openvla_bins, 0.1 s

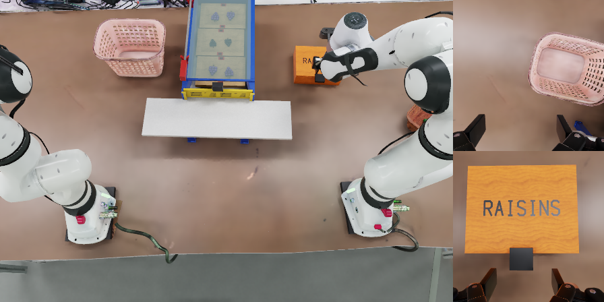R 407 -327 1358, 2 22 98, 100 4 -3, 70. L -560 -515 1096, 3 39 92, 98 -20 6, 87. Camera 1267, -1 -38 -93

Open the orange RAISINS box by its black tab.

128 128 128 128 128 128 203 128 128 128 128 128 128 254
